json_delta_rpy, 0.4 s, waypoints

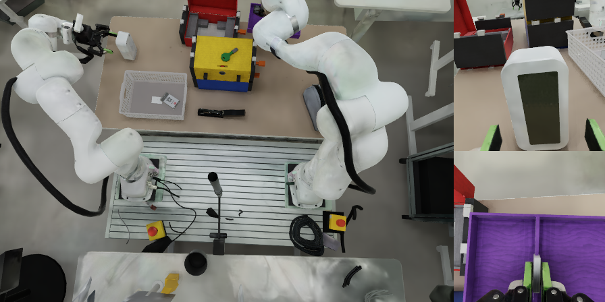R 614 -166 227, 45 -3 -89, -8 -100 0, 8. L 559 527 77, -13 -97 -19, -99 13 0, 82. Camera -173 -29 1164, 22 1 -98, 4 -100 0

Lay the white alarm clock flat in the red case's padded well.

{"right": {"position": {"x": 0.0, "y": 0.1, "z": 0.0}, "rotation": {"roll": 0.0, "pitch": 0.1, "yaw": 0.0}, "grip": 0.00}, "left": {"position": {"x": -4.2, "y": -39.2, "z": -8.0}, "rotation": {"roll": 0.2, "pitch": -0.2, "yaw": 0.2}}}
